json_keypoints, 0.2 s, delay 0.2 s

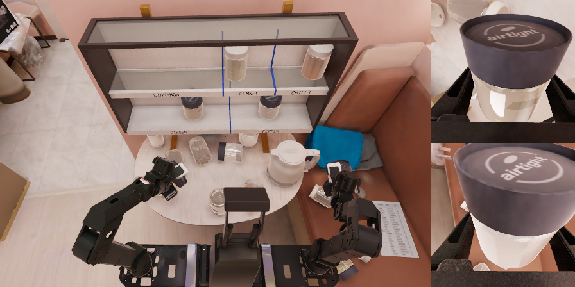R 258 -452 402, 69 -44 -58, -12 -86 50, 85. L 254 223 433, 50 -7 -86, -71 -60 -37, 84. Camera -173 23 1320, 57 1 -82, -1 -100 -3
{"right": {"points": [175.8, -399.6, 472.1, 264.4, -407.7, 376.2, 251.5, -497.1, 428.8]}, "left": {"points": [193.9, 231.6, 536.1, 217.3, 192.0, 413.5, 291.5, 254.7, 452.0]}}

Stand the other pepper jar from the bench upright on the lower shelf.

{"right": {"points": [167.7, -386.2, 511.3, 269.8, -411.4, 445.4, 255.0, -466.0, 473.7]}, "left": {"points": [198.0, 247.2, 542.9, 254.9, 212.8, 438.0, 292.8, 258.1, 463.4]}}
